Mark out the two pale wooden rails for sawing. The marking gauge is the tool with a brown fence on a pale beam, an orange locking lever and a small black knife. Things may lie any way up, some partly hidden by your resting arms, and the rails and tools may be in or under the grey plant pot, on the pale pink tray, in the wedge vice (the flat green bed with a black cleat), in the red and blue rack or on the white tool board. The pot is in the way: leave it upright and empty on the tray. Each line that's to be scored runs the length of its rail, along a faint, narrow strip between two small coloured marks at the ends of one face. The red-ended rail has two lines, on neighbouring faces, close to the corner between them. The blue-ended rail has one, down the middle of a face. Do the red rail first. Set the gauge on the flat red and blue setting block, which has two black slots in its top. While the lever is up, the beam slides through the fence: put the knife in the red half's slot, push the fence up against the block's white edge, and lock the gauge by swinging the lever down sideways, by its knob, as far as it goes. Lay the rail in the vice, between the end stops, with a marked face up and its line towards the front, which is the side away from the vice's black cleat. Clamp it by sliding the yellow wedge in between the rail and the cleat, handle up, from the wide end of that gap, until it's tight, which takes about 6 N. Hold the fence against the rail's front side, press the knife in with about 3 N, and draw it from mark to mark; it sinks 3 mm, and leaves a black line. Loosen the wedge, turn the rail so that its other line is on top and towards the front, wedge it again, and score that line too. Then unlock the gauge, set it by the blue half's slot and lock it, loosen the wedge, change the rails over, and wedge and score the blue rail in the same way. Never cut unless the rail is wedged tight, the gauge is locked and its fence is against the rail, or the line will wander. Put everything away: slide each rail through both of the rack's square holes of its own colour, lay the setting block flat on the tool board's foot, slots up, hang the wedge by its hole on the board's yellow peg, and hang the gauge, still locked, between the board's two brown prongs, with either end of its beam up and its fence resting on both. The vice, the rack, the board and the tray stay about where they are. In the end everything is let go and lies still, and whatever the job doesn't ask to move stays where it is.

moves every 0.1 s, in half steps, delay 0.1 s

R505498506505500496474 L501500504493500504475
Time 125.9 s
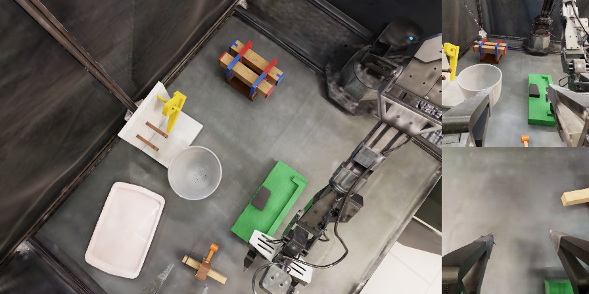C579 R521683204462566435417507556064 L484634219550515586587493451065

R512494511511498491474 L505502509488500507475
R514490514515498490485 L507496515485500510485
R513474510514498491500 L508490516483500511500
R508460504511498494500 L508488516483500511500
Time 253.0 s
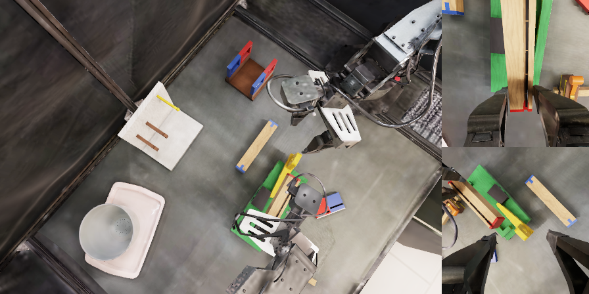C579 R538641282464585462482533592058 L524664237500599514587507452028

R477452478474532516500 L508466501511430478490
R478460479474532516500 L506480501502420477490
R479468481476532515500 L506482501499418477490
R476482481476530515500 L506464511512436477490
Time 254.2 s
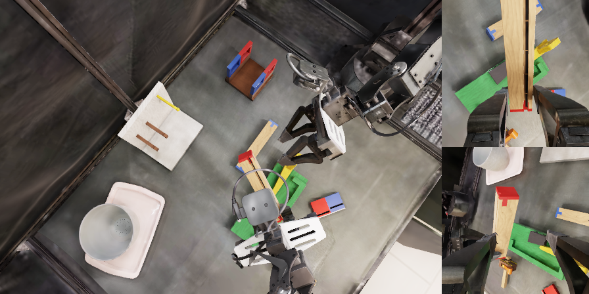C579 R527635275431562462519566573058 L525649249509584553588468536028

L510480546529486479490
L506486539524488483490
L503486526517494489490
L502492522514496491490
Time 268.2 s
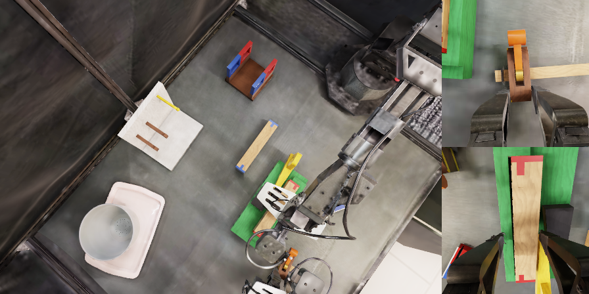C579 R535680247497600496420500560039 L535687208521588542586503450024

R499440498
R496426495495500504500
R509422511488500504500 L500476500
R522422526483500504500 L499450498
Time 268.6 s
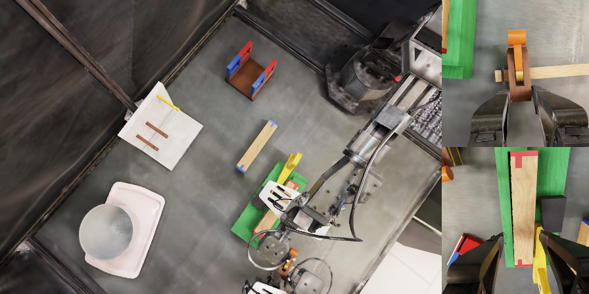C579 R536673248497600497420500560039 L535687208521588542586503449024

R532432546478500502500 L502426506497504500490
R535448559477498501500 L503414513496506501490
R524468545483500498500 L503434513
R523476543483500498500 L492446538488502502490
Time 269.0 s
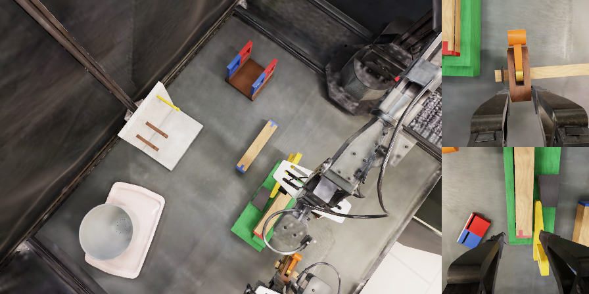C579 R541663255497599486420506559039 L535677208520590539584505446024

R529482551480498498500 L486452558482506507490
R525484547482500500500 L482454564484504505490
R527488553479500499500 L478476567482504507490
R534494560475498497500 L473500568478510511490
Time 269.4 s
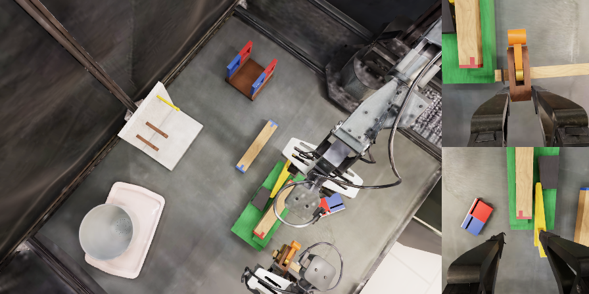C579 R546659263498597475419513558039 L532670215516594529581504441024

R525496549477500498500 L479506556482506507490
R522502552475502497500 L489502537490500500490
R530510558472500497500 L503496516
R522510549479502496500 L508496506
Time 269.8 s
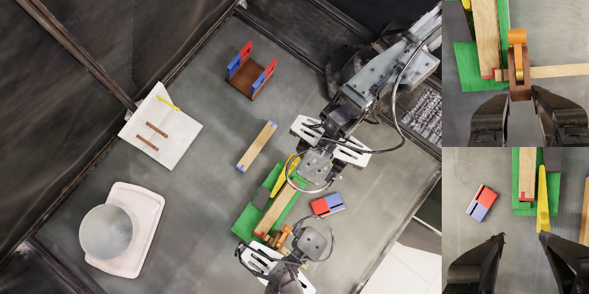C579 R552658272499592461418522553039 L528671223513597520578502438024

R521518550475502495461 L506494508
R527528555467498494461 L505494509
R517524543474502493475 L505494509
R511532535471504493495 L504498507
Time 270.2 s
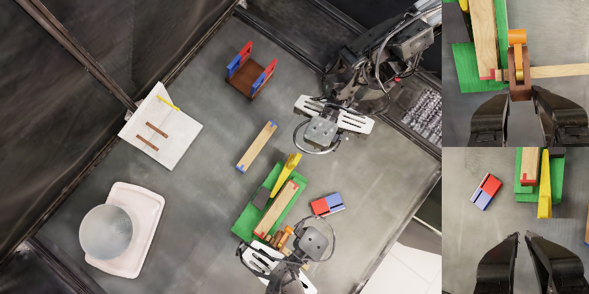C579 R555661281500584446418531548003 L528671223514597520578502437024

R515544531465500492500 L502498506
R499556524461502490500 L501498504
R491558508466504489500
R491552495471504490500
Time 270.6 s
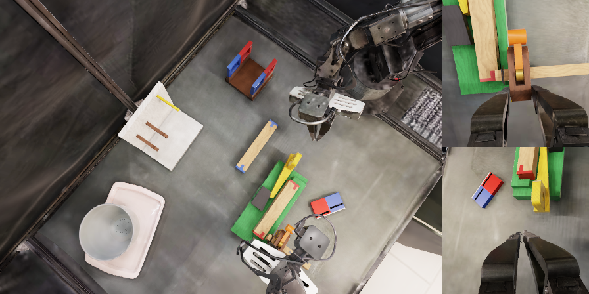C579 R555668287502572431417540539000 L529671223514597520578501437024

R493540488480502491500
R491532486485502491500
R495526484489502493500
R494520487492502494500
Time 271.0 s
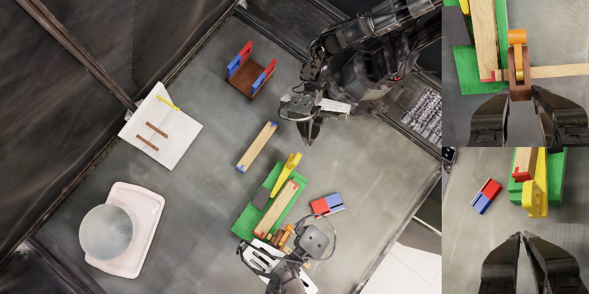C579 R553674285504564423418546534000 L529671223514597520578501437024

R496518488493500495500
R496516488495500497500
R496514488493498498500
R494512487494498499500
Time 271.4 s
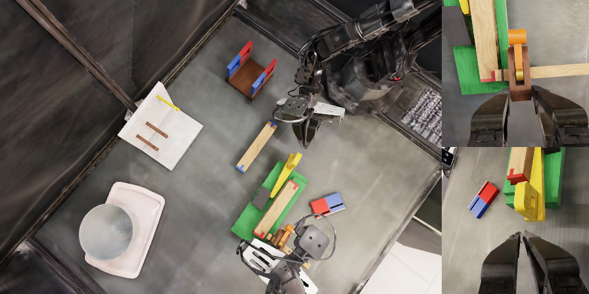C579 R552677283504561421420549534000 L529671223514597520578501437024

R494508489
R498504491
R498502494
R499502496
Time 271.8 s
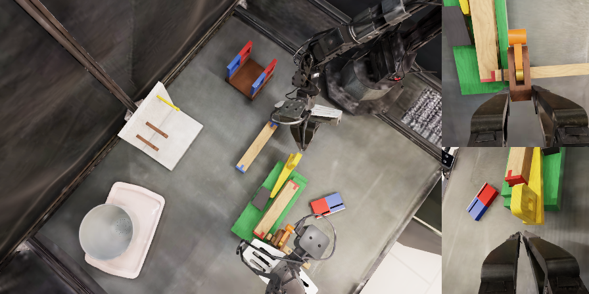C579 R551678282504560420420550533000 L529671223514597520578501437024

R499500496
R499500496
hold
hold
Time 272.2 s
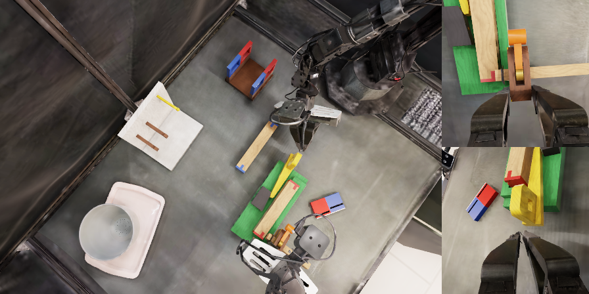C579 R551678282504560420420550533000 L529671223514597520578501437024

hold
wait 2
R492502494
R483504485
R481504477
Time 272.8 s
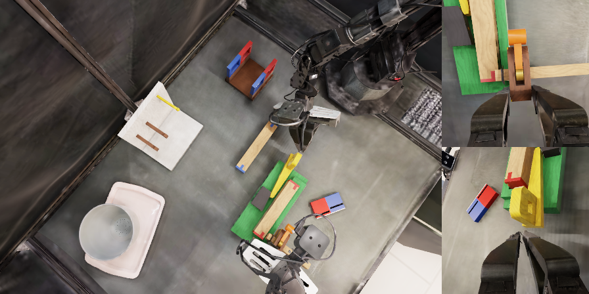C579 R550678281505560420420550532000 L529671223514597520578501437024

R481504474
R484504471
R484502471
R484500471
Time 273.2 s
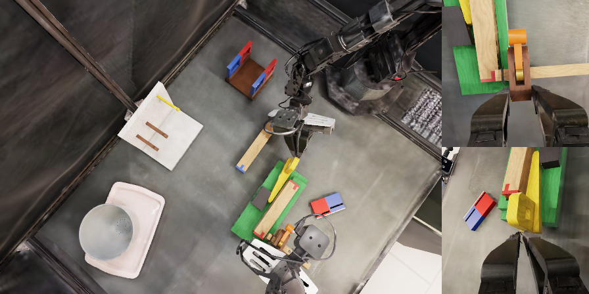C579 R547679276505560420419549531000 L529671223514597520578501437024

R484500471
R484500471
R486500473
R489500480
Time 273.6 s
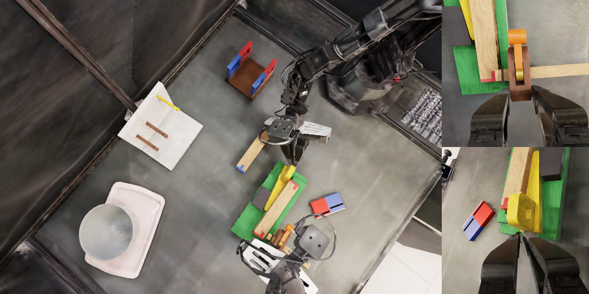C579 R545679271505560420419549531000 L529671223514597520578501437024

R490500485
R490502488
R491500492
R492500491
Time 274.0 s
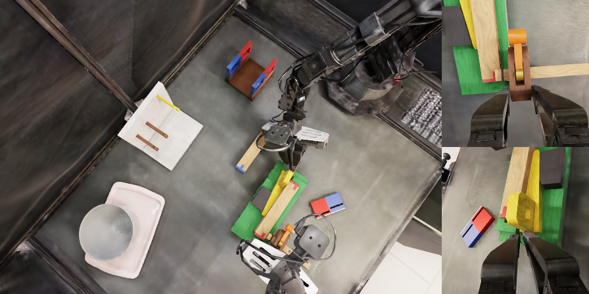C579 R544680269505560420419549531000 L529671223514597520578501437024

R490502488
R494502489
R491500486
R490498485
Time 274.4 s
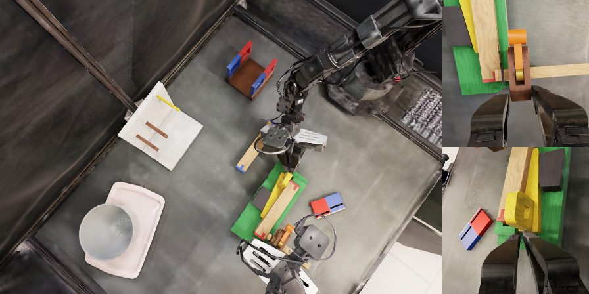C579 R543680268506560420419550532000 L529671223514597520578501437024

R491496486
R495496491
R495496491
R494494492
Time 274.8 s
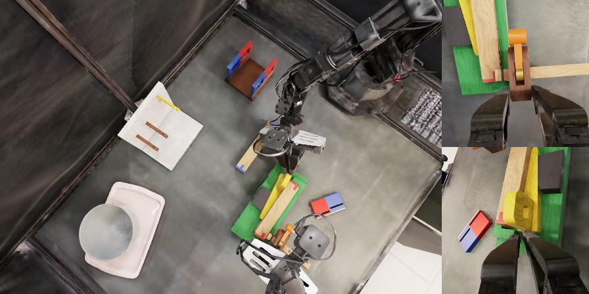C579 R542681267506560420419550532000 L529671223514597520578501437024

R494494492
R495496491
R495496491
R495494491
R494494492
R494494492
R495494491
R494494492
R494494492
R494494492
R494494492
R497496497 L494504502
R501498502 L489504506497498500490
R503500503 L489504506
L485506507
L485506507
L485506504
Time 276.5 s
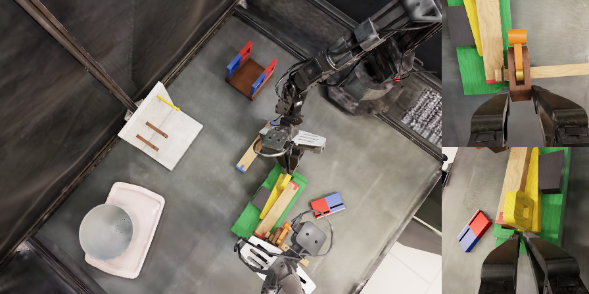C579 R542681267506560420419549532000 L528671225515597519578500438024

L485508504500500500490
L484510503502500499490
L487508500
L492502499
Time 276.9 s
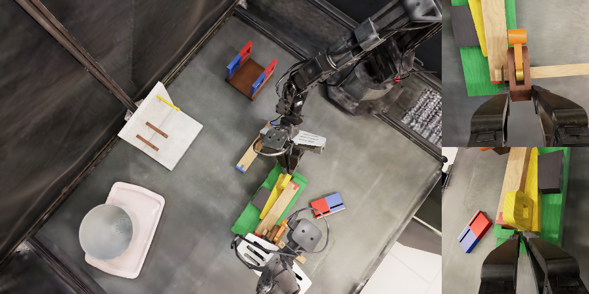C579 R542681267505560420420550532000 L526672226515597519578500438024

L492500499
L492498499
L490498500
L492498499
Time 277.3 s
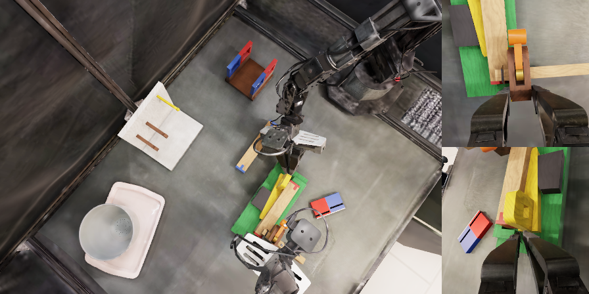C579 R543681267505560420420550532000 L526672226515597519578500438024

L492500499
L493500501
L494500502
L495500504
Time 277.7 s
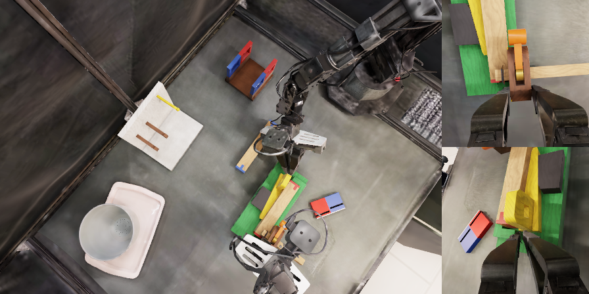C579 R543681267505560420420550532000 L526672225516597520578500438024

L495500504
L495500504
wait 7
L498500501
L501506502503500500490
L501512502506500498490
L500514500509500495490
L499516498511500494490
L499514498512500493490
L497516497514500491490
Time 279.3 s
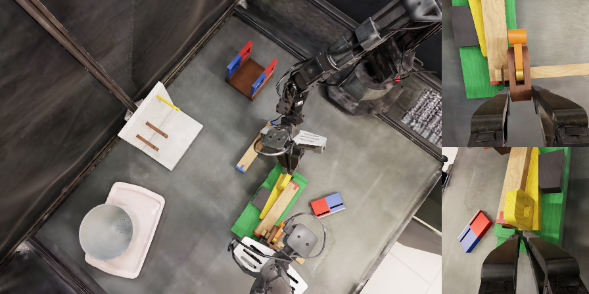C579 R543681267505560420419550532000 L526673225519595525578500438024

L496516498515500490490
L506512511511500494490
L515510521
L523510531
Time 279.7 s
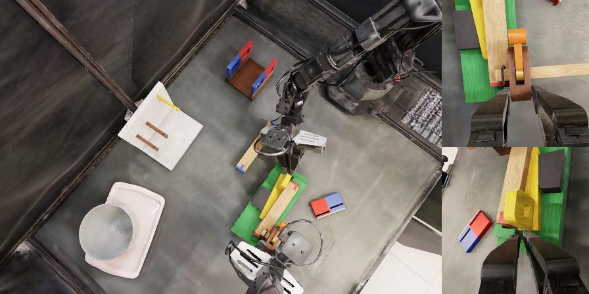C579 R543681267505560420419550532000 L526674226524592532578501438024

L528508537
L527506540
L526504538
L527504540
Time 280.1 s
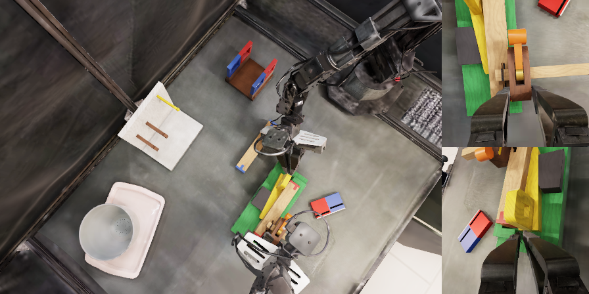C579 R543681267505560420419550532000 L530674231524592532578501438024

L529504541
L530506540
L531506542
L530506543
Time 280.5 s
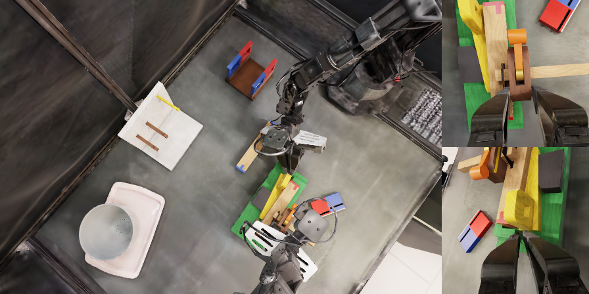C579 R543681267505560420419550532000 L534674236524592532578501438024

L530506540
L530504540
L529504538
L527504540
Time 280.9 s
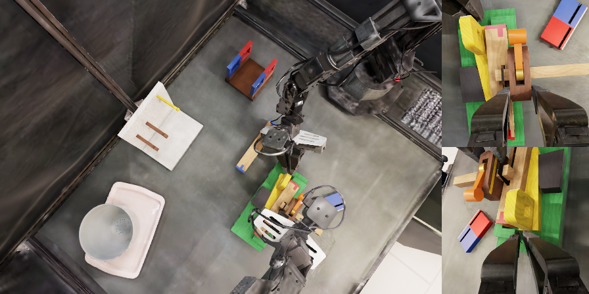C579 R543681267505560420419550532000 L538674242524592532578501438024

L530504540
L529504538
L525504534
L521504529
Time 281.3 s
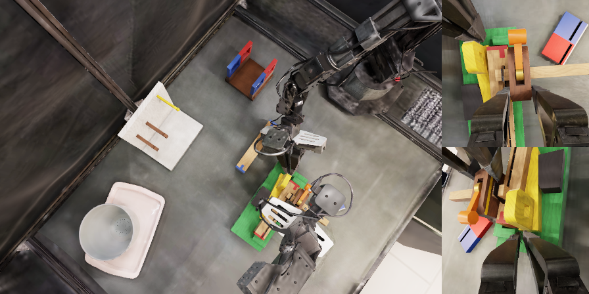C579 R543681267505560420419550532000 L542674247524592532578501438024

L516502520
L514502517
L512502518
L516502520
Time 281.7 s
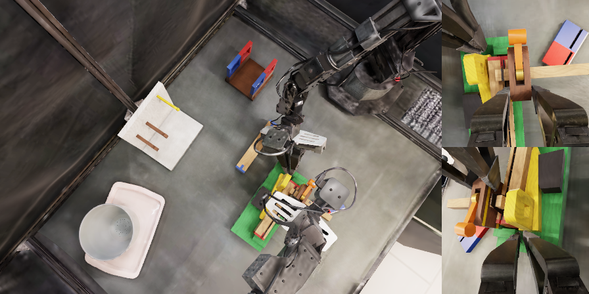C579 R543681267505560420419550532000 L544674250523592532578502438024

L518504522
L515502521
L513502515
L509502511
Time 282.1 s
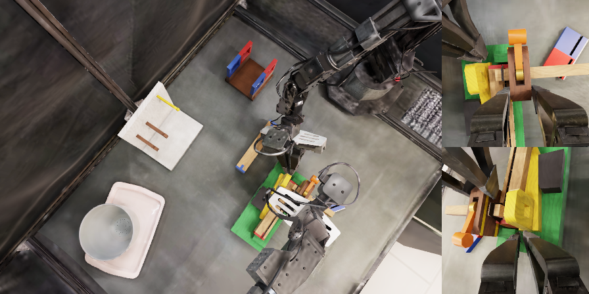C579 R543681267505560420419550532000 L546674252523592532578502438024

L508502509
L506504508
L500500500
L500500500
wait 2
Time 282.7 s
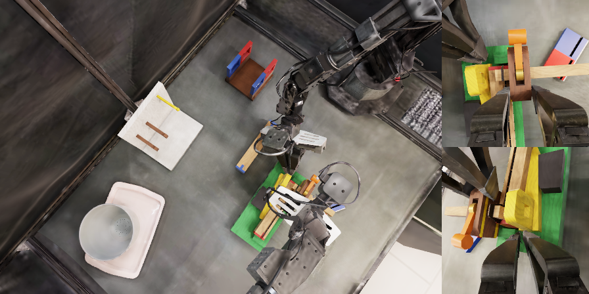C579 R543681267505560420419550532000 L546674252524592532578502438024

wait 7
R509480521 L506474495
R517460543 L511448494
R531444550504502499536 L520440486498508501490
R540440545510504500536 L532438482500516500490
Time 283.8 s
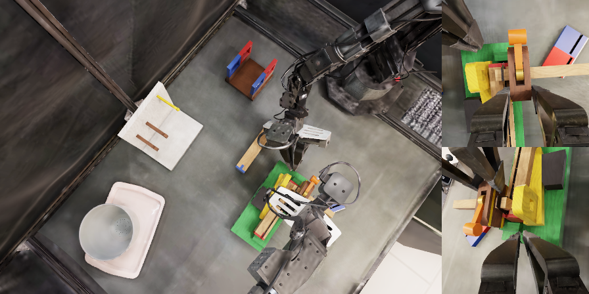C579 R545676271505560420419549532005 L545673251522593530578502438024

R546440537514502501526 L539438478502522499490
R533458527511500501507 L542450476502518496490
R536460519516500500500 L553466464501520494490
R545456515520502496500 L561478455498526494490
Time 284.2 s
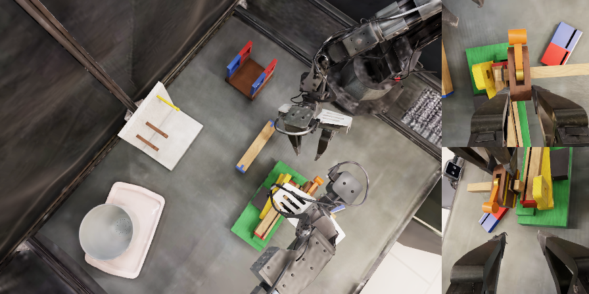C579 R551666277503565424420547537035 L545668251520594527573504432024

R553444511524500498500 L568486447496530495490
R535460505518498500500 L564488452497524497490
R536462499523500502500 L568508444496528498490
R545460495530504499500 L573524438494534499490
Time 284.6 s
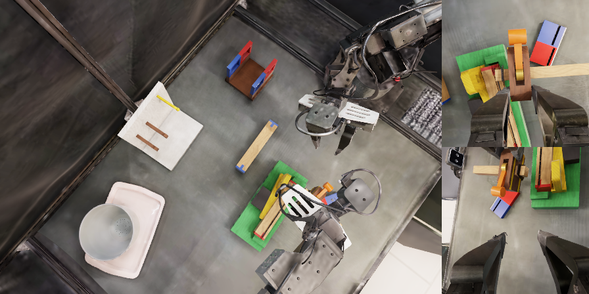C579 R560659279504574433422544545035 L549667249522595524564504424024

R541460490527502501500 L570522440494530499490
R544466485529504504500 L573530435494534499490
R549470481535510505500 L578542431493538501490
R536476481523504507500 L568532441494530499490
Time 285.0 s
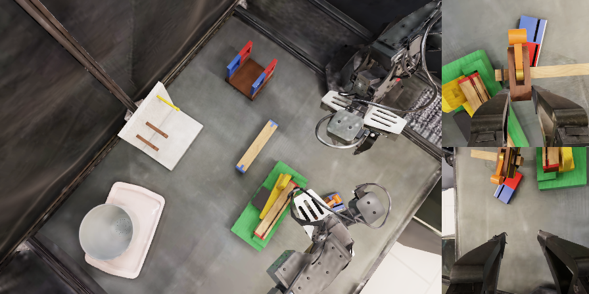C579 R569654279503586448427537557035 L554672243522596517551504414024

R535482477523506512500 L563540444494530499490
R534486475527518514500 L559552446493534501490
R534486469519510513500 L556544452494530499490
R536492465518510519500 L550520457496518495490
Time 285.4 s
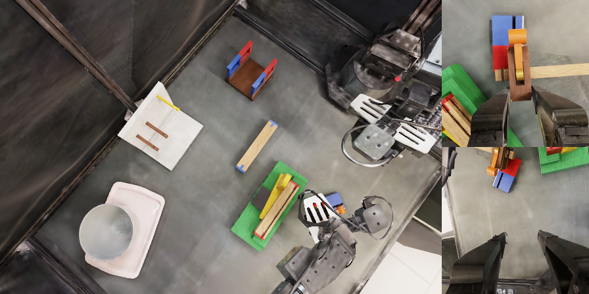C579 R578652276496593463430524567036 L558681240521597511536502407024

R532496463519524523500 L544508459496510495490
R544504453515524531500 L541506459496508495490
R544506449511522535500 L541506459496508495490
R531510446503522539500 L538506458496508495490
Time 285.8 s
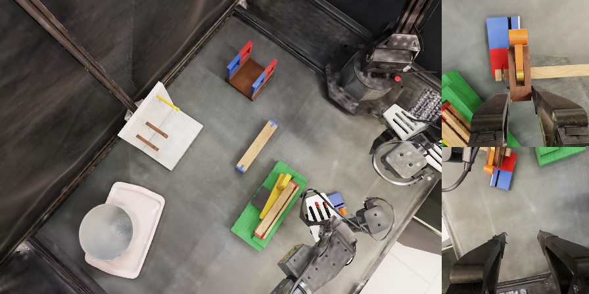C579 R585653272480595476440508580036 L559682240522597510534502406024

R527512444497524541500 L538506458496508495490
R520516445493522542500 L534504462497508497490
R518518444489518543500 L523502474
R511524444484514544500 L512498490
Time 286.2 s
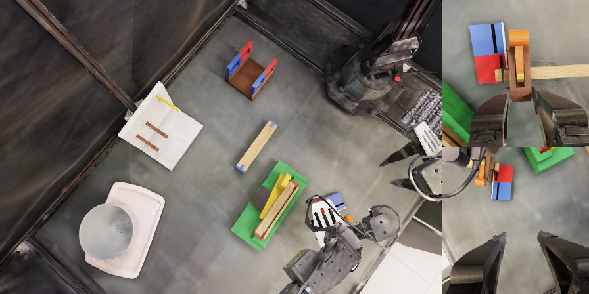C579 R590657265456588482454495589036 L563683234523597507531500405024

R507526442481514544500 L499494508
R502530442479510543500 L494494515
R496534441479508543500 L494492515
R490538441477504542500 L496494511
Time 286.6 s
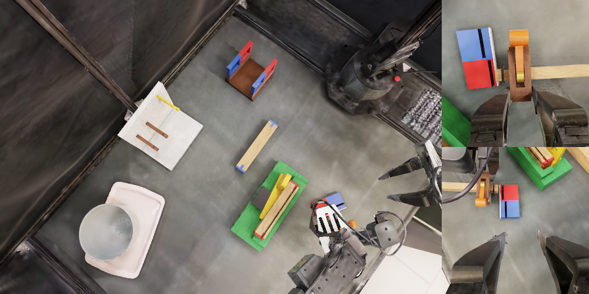C579 R590663257433572480465494593036 L565683233524597507529500404024

R488538445478500536500 L496494508
R489530455482498528500 L500496503
R490524462488496523500 L502496499
R491520466490496519500 L502496499
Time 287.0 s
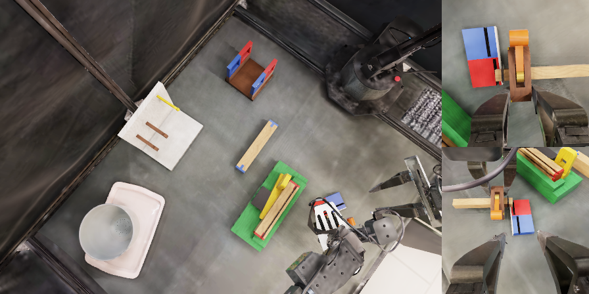C579 R588670251420555475468497595036 L564683234524597507530500405024

R492518471489496514500 L502496499
R493514472489498512500 L502496499
R494512477490498510500 L502496499
R494508479492498509500 L502496499
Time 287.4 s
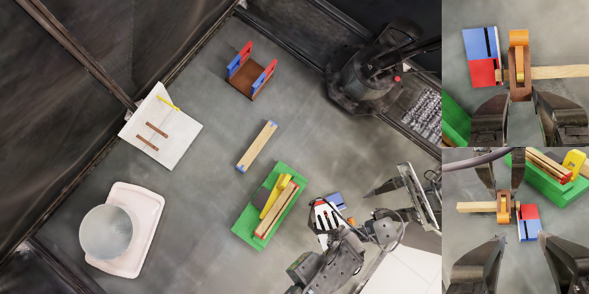C579 R586674247417548472467498595036 L564683234524597507530500405024

R494506479494498508500 L502496499
R492506481494498508500 L501496502
R492508481492500509500 L501496502
R495504484492500506500 L501496502
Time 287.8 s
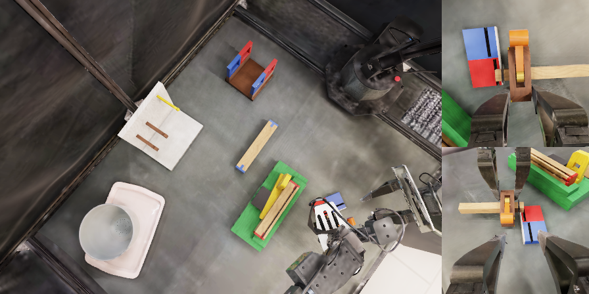C579 R585676246415543471467499594036 L564683234524597507530500405024

R496498485495500504500
R498496488
R497494490
R498496491
R498496491
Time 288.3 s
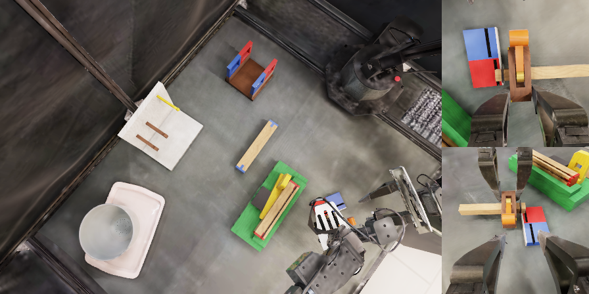C579 R585676245414542470467499594036 L564683234524597508530500405024

R499496493
R501498494
R500498497
hold
